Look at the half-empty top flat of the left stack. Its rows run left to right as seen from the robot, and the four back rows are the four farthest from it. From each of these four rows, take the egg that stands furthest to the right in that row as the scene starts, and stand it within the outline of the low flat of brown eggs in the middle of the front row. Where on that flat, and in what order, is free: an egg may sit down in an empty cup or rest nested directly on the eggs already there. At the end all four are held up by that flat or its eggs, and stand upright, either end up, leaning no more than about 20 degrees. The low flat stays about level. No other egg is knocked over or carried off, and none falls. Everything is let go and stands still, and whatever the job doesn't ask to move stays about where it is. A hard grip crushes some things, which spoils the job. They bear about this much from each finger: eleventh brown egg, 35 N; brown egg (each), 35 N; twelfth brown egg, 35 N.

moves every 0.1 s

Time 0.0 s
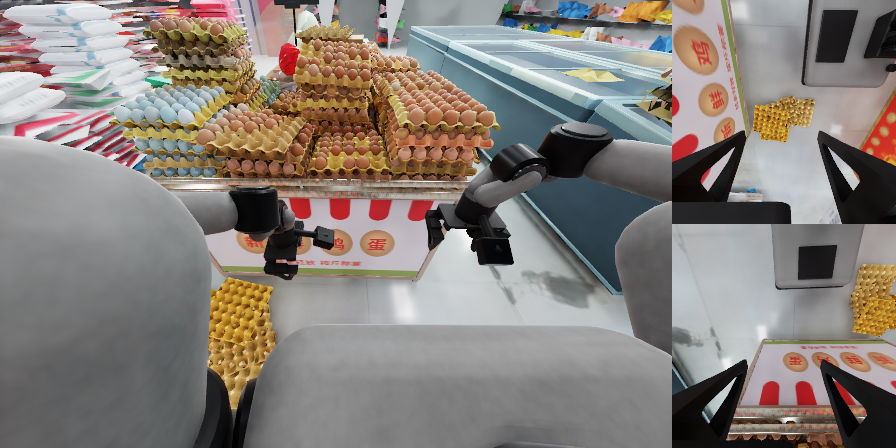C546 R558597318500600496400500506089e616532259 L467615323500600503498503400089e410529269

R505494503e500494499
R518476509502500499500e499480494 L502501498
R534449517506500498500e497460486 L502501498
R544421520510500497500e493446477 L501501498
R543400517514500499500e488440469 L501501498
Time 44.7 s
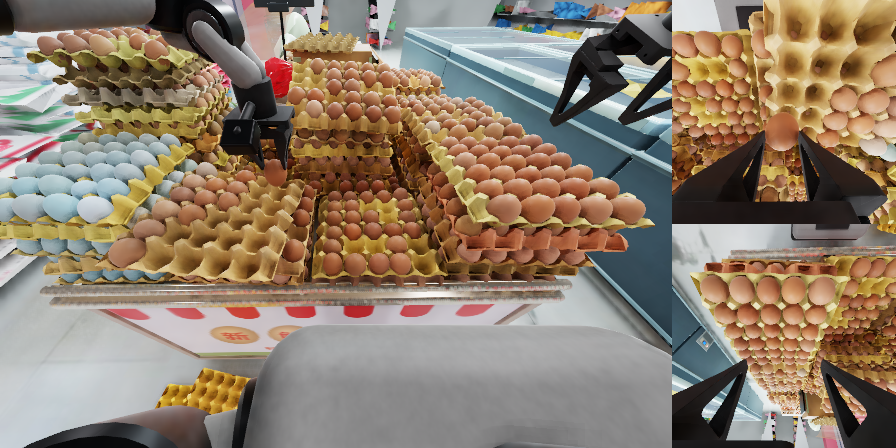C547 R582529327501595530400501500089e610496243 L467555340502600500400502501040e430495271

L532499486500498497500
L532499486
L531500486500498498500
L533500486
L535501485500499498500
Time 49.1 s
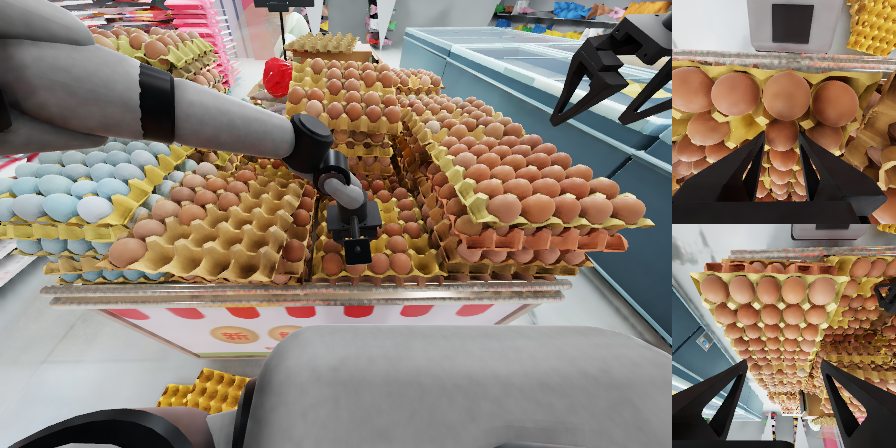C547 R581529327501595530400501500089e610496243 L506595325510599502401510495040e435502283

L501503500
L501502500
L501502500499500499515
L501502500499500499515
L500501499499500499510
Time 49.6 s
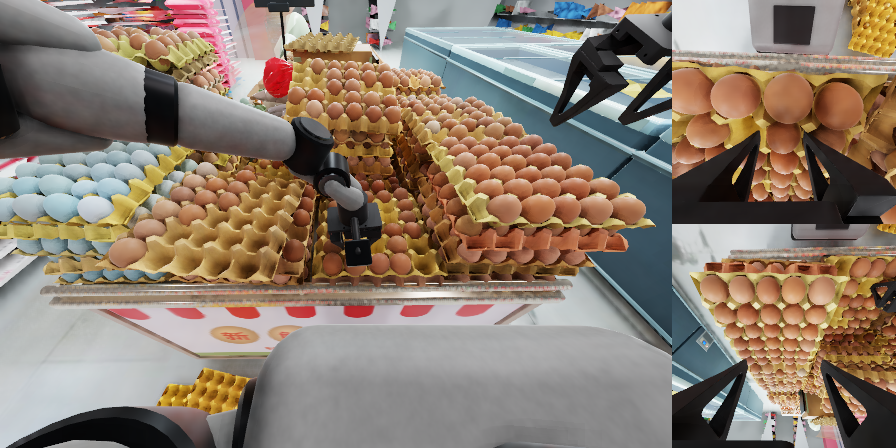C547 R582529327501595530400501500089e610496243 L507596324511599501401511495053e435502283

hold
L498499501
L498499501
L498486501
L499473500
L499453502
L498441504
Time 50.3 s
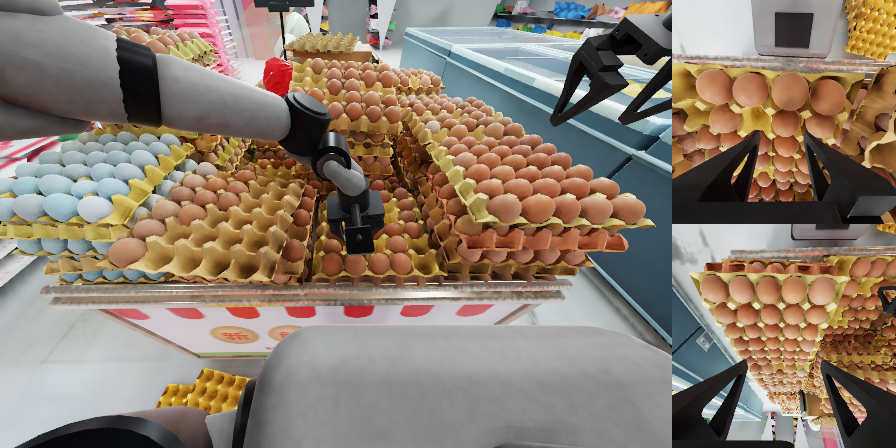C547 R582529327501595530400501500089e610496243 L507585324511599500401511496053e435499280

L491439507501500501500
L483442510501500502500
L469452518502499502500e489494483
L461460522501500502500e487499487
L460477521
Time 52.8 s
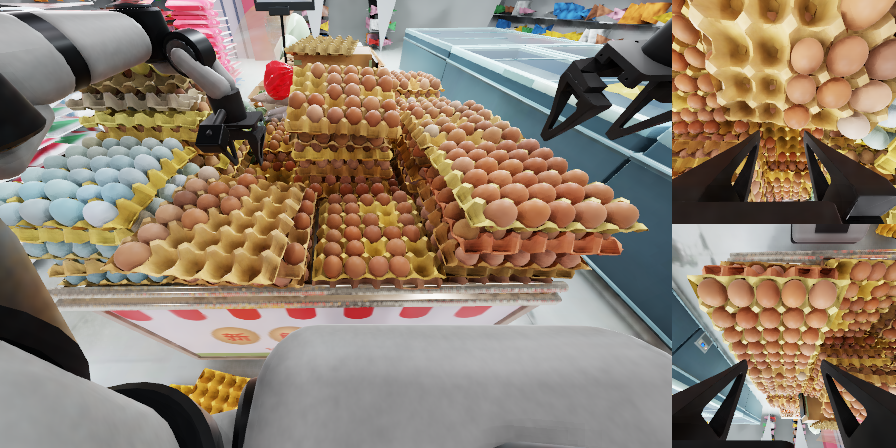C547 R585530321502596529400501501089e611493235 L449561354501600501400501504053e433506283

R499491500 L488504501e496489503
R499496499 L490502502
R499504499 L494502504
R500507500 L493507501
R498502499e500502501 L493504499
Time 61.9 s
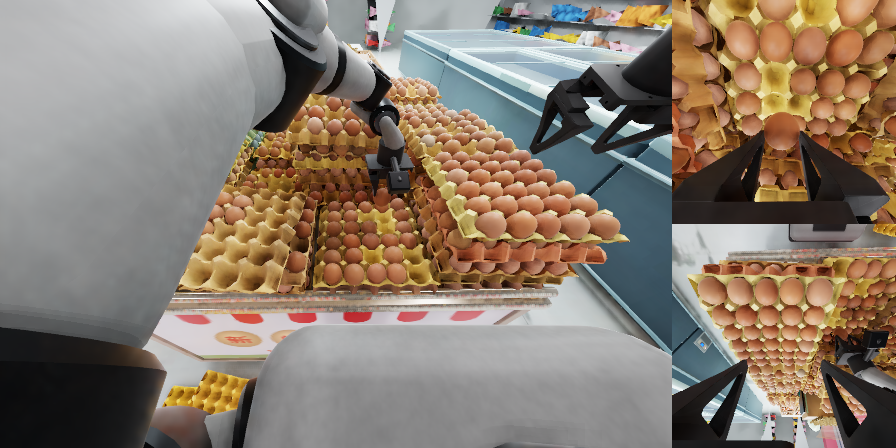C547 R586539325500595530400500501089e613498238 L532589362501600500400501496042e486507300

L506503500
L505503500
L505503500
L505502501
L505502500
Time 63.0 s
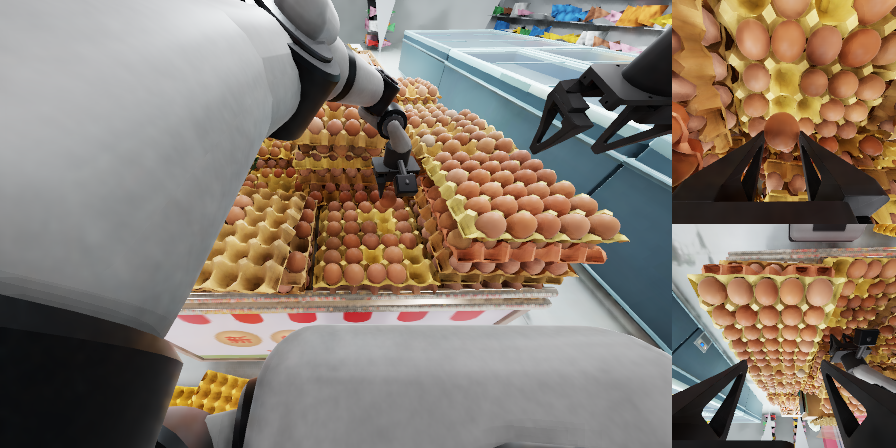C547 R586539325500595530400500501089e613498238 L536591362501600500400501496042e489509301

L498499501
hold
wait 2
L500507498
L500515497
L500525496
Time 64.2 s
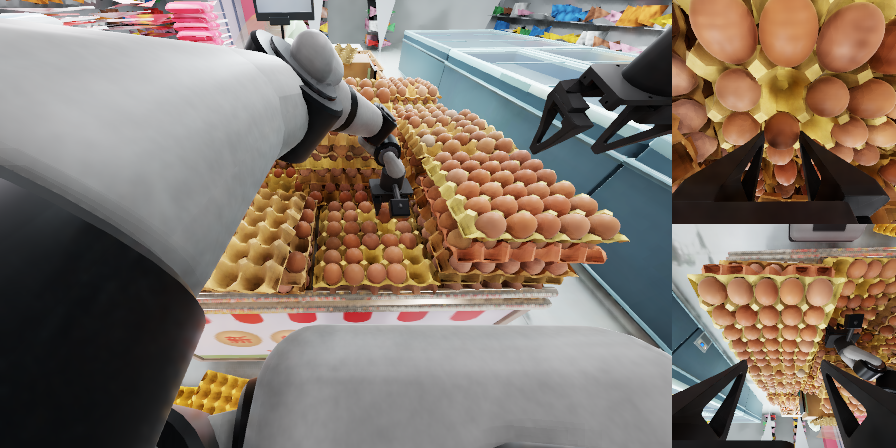C547 R586539325500595530400500501089e613498238 L535607361500600500400500496042e490516303

L501507500
L500505501
L500502501
L500501501
L500501501500499499514
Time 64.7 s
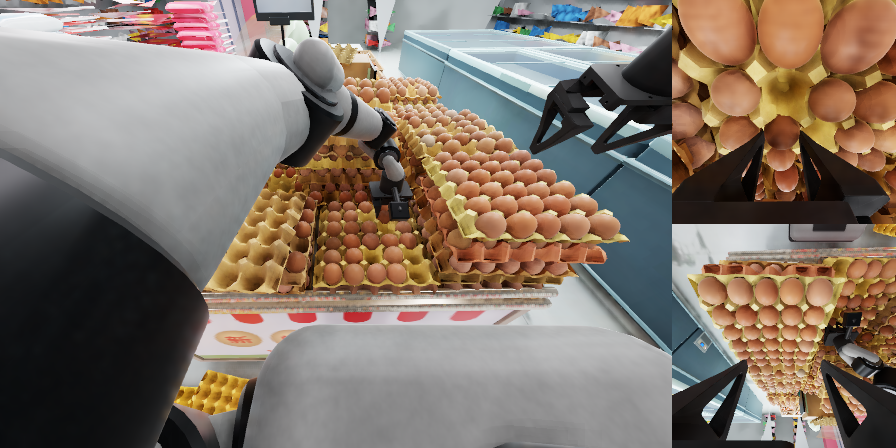C547 R586539325500595530400500501089e613498238 L535608361500600500400500496044e490517304

L500501501500499499513
L500500501500499500509
hold
hold
hold
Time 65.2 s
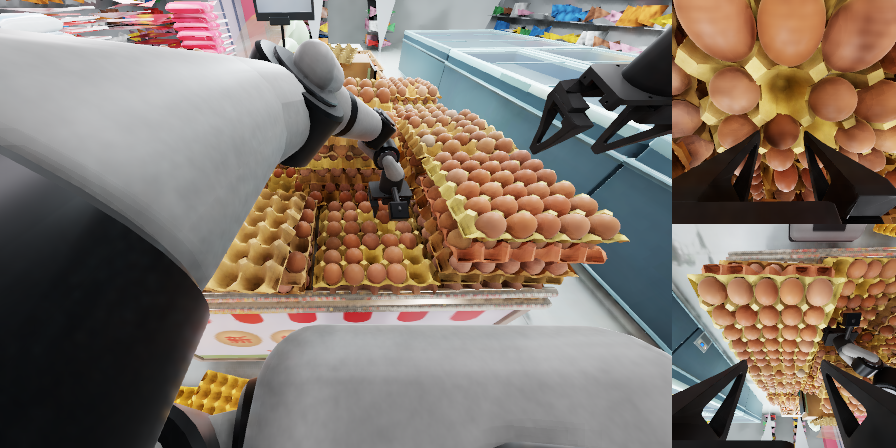C547 R586539325500595530400500501089e613498238 L535609362500600500400500495053e490516303

L500487499
L500474499
L497456500
L490444502
L481450503e478471490
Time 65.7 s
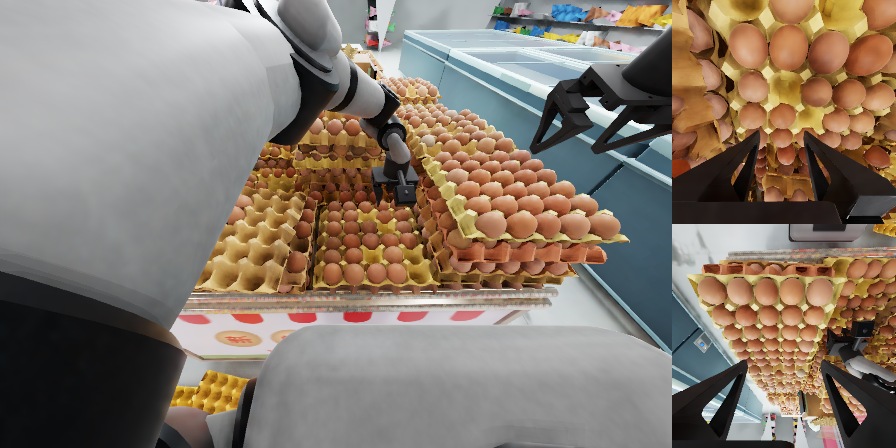C547 R586539325500595530400500501089e613498238 L535594360500600499400500496053e488509301

L479461501e477476492
L483479502
L488491503
L496496501
L496496500
L496496500
L496496501
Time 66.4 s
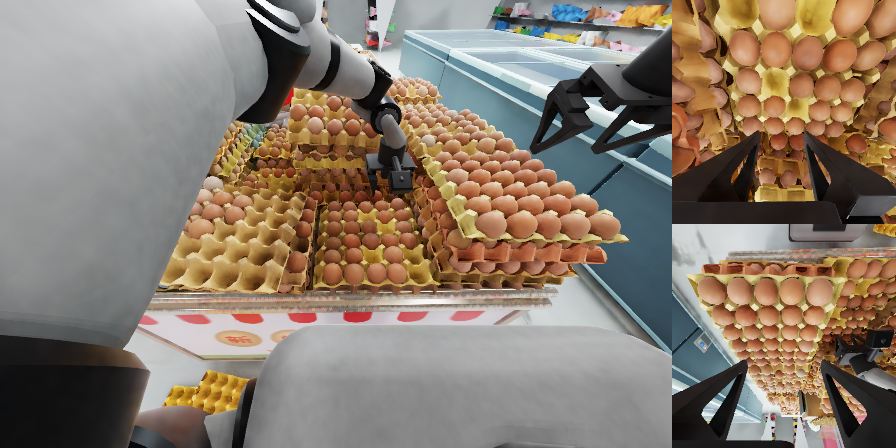C547 R586539325500595530400500501089e613498238 L531588360500600500400500495053e483505299

L497496501
L498496501
L499497501
hold
hold
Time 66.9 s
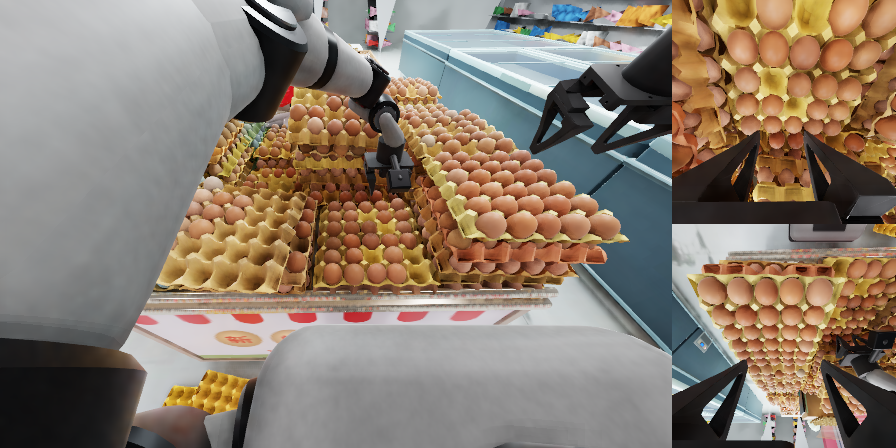C547 R586539325500595530400500501089e613498238 L530587360500600500400500495053e483504299

hold
hold
hold
hold
hold
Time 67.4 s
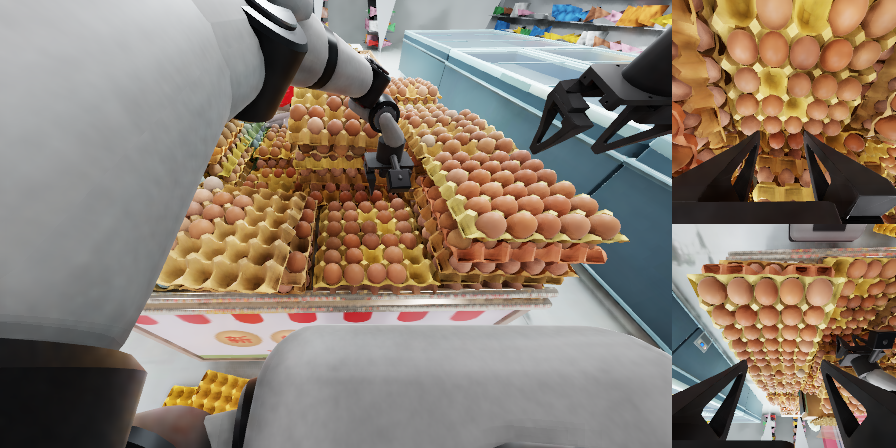C547 R586539325500595530400500501089e613498238 L530587360500600500400500495053e483504299

hold
hold
hold
hold
hold
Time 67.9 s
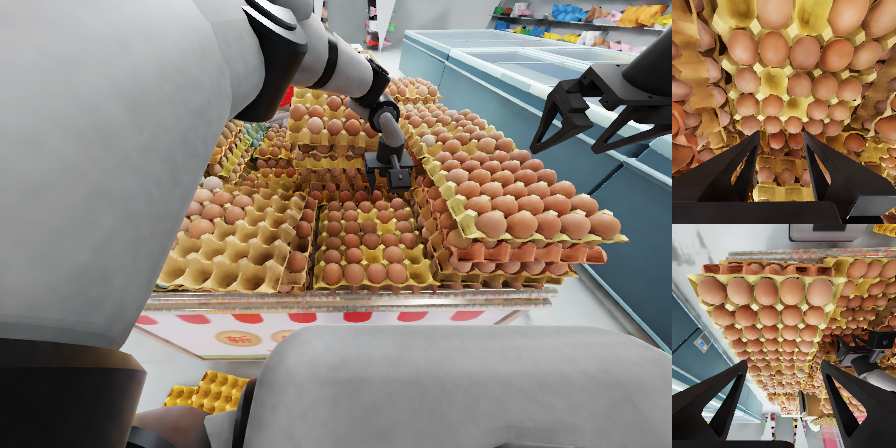C547 R586539325500595530400500501089e613498238 L530587360500600500400500495053e483504299

done
